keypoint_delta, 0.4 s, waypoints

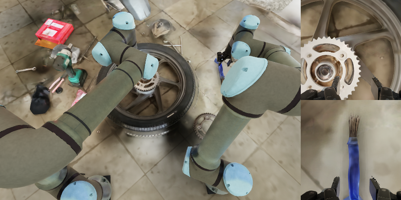R 437 853 611, 0 100 0, -100 0 4, 49. L -105 723 467, -1 100 -5, -90 -3 -43, 52. Camera 926, -2 92 40, 100 2 0

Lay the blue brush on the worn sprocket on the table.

R501546497504501500495501500 L500500500496500498504500502
